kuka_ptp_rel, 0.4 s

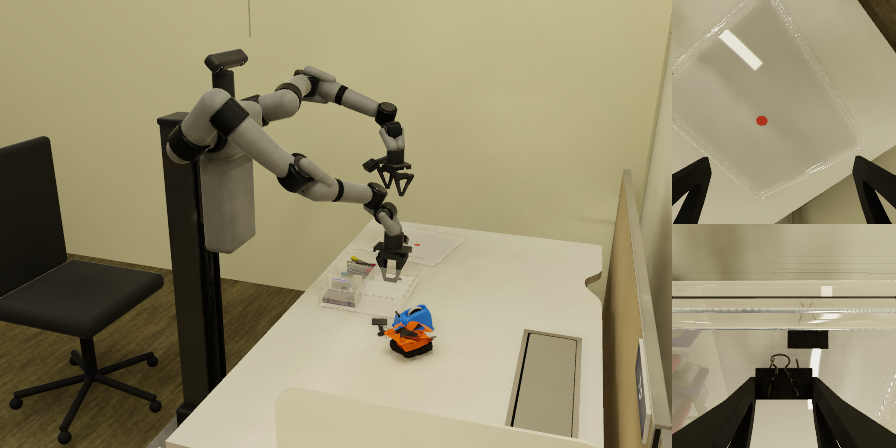R joints -41 -20 -70 -47 -27 59 -64, 442 119 23, -2 -8 -100, 100 1 -2, 35. L joints -18 97 -19 -110 -16 -41 -64, 362 413 196, 0 0 -100, -71 70 0, 89. Camera 943 -1638 850, -34 88 -34, 93 36 0

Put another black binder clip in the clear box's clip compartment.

R: PTP_REL {A1 0.00, A2 0.14, A3 -0.05, A4 -0.24, A5 0.02, A6 0.08, A7 0.02}
R: GRIP(28.4)
